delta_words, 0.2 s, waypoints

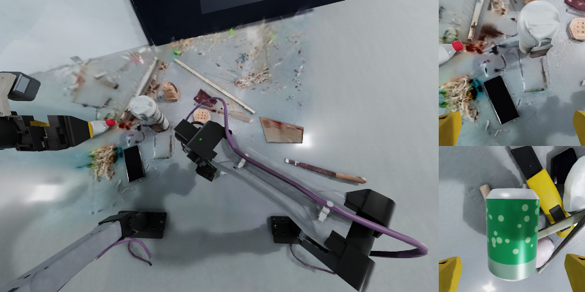R -28 472 77, 0 100 0, 48 0 88, 86. L -362 254 122, 2 88 48, 100 0 -5, 93. Camera 571, -2 96 28, 100 2 0

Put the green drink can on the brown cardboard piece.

R right 2 down 9 near 3 tipnear 1 tipright 1 close 1
